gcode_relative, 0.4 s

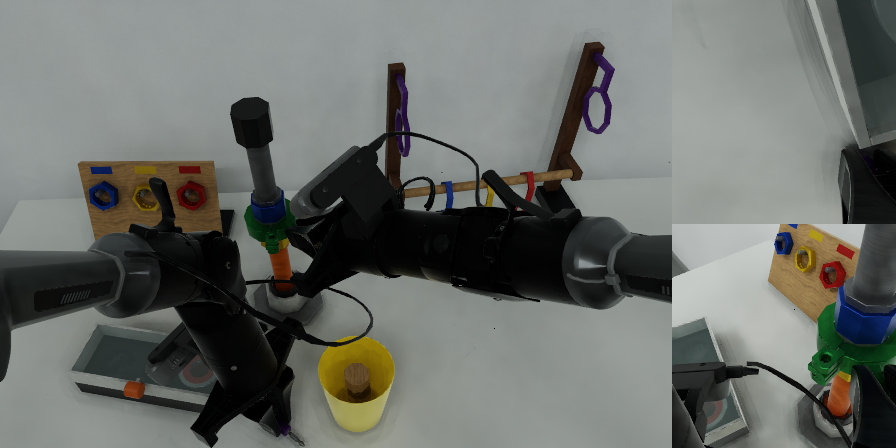R 412 79 160, 57 70 -44, 77 -63 0, 10. L 283 118 14, -13 -20 -97, 82 -58 1, 10. Camera 10 33 579, 70 2 -71, -1 -100 -4

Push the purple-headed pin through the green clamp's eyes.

T1 G91 G1 X0.0 Y0.0 Z0.0 A0.0 B0.0 C0.0 S0.0
T2 G91 G1 X11.6 Y21.2 Z48.6 A5.1 B-19.4 C-11.8 S0.0
